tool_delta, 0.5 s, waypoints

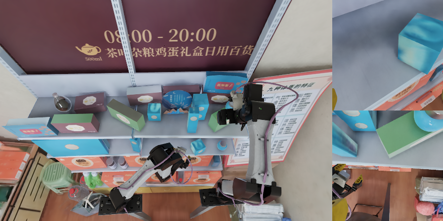R 282 679 418, -4 89 45, 100 0 8, 94. L 77 1121 420, 43 48 76, 87 2 -50, 93. Camera 1244, -2 83 56, 100 2 0

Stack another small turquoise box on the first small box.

R500500500 L474527555460501519501
